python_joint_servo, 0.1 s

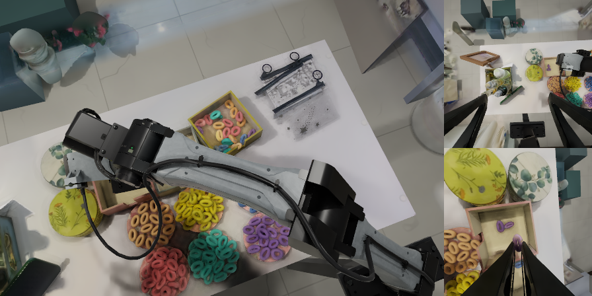R joints 49 141 131 -55 0 -35, 379 126 87, 27 31 -91, 96 -14 24, 13. L joints 12 77 99 -83 6 12, 279 350 319, 48 -1 -88, -3 -100 -1, 98. Camera 150 -4 759, 28 -10 -96, -35 -94 0
right.servo_j([0.854, 2.467, 2.283, -0.964, -0.003, -0.619])
right.gripper.move(0.013)
left.servo_j([0.209, 1.347, 1.726, -1.456, 0.107, 0.211])
left.gripper.move(0.098)

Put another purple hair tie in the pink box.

right.servo_j([0.861, 2.529, 2.240, -0.907, 0.000, -0.611])
right.gripper.move(0.026)
